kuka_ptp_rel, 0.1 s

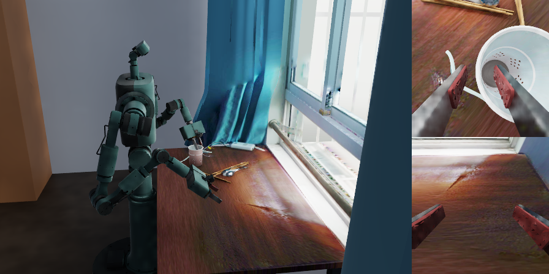R joints 75 -83 68 139 -18 -76 -158, 320 -424 140, 77 -2 -64, -3 -100 -1, 86. L joints -92 -67 149 -145 -5 96 -18, 331 228 94, 33 -38 -87, -76 -65 0, 31. Camera 83 -1767 889, 13 93 -34, 99 -14 0

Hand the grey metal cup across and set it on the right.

L: PTP_REL {A1 0.31, A2 -0.55, A3 -0.01, A4 1.06, A5 0.42, A6 -0.63, A7 0.41}
L: GRIP(30.1)
